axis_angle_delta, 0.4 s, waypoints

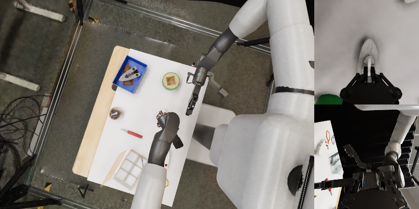R 196 -102 243, 10 99 11, 2 -12 99, 35. L 280 -33 52, 0 0 -100, 74 67 0, 7. Camera 325 -62 927, 2 -6 -100, -97 -25 -1

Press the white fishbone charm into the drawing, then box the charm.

right rotation: 0.38 -0.67 -0.63 0.1; gripper: 3.6
left position: 0.1 -0.1 -0.1; gripper: 0.0
